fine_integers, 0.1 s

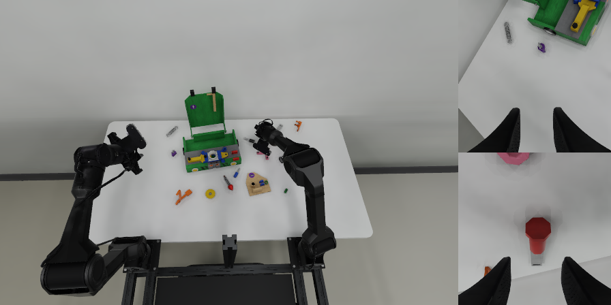R 500 -224 61, 47 -31 -83, 57 82 2, 39. L 276 288 301, 53 -11 -84, -72 -58 -38, 23. Camera -126 -9 991, 50 -1 -87, -2 -100 1
50003,-22438,6104,7724,24427,-2163,3897,27632,28795,30139,-25317,13441,-8096,2324

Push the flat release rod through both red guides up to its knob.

50309,-22860,6182,7716,24342,-2230,3772,27632,28789,30139,-25326,13430,-8099,2292
